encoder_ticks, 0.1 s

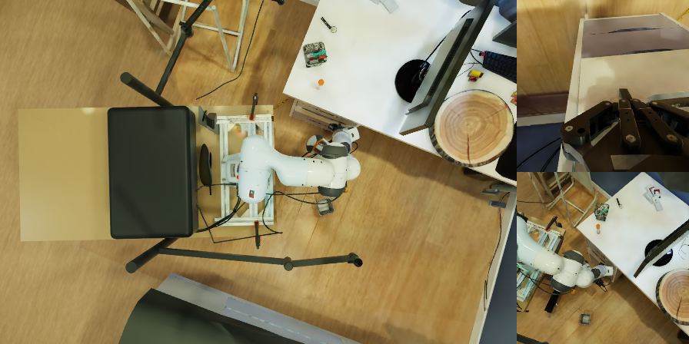R joints -5 94 11 -92 -54 198 -17, 445 226 -267, 12 42 -90, -90 42 8, 0. Camera 49 -12 1982, -2 0 -100, 100 -3 -2
1989,3113,2177,1000,1438,4299,1855,0

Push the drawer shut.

1982,3141,2194,1040,1431,4281,1844,0
